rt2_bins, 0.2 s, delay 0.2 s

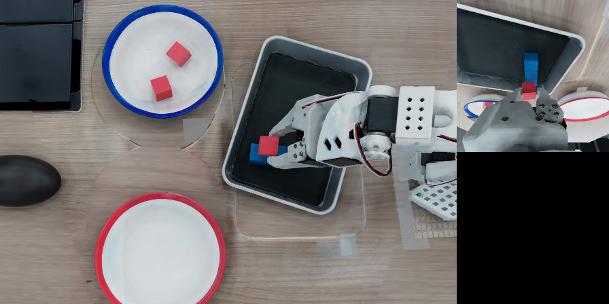R 184 -13 55, 51 -5 -86, 6 100 -2, 19. Camera 234 124 666, 0 -21 -98, -100 -2 0

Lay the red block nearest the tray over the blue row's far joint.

0 128 128 127 128 130 129 239
